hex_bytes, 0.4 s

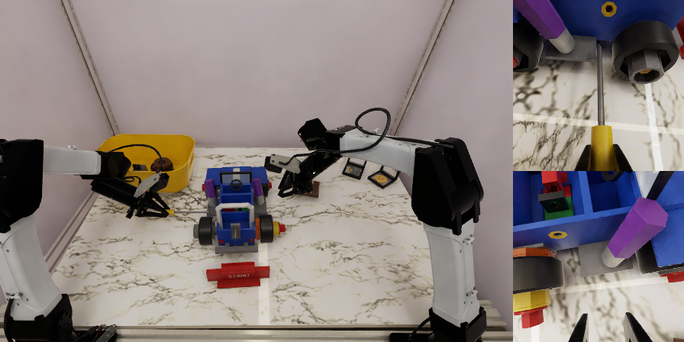R 83 538 542, -62 78 3, 9 4 100, 26. L -268 580 495, 78 62 0, 9 -11 -99, 17. Camera 647, 1 65 76, 100 -1 0

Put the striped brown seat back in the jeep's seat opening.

62B8E16CE79482387DB968258048297EC80380DFFF
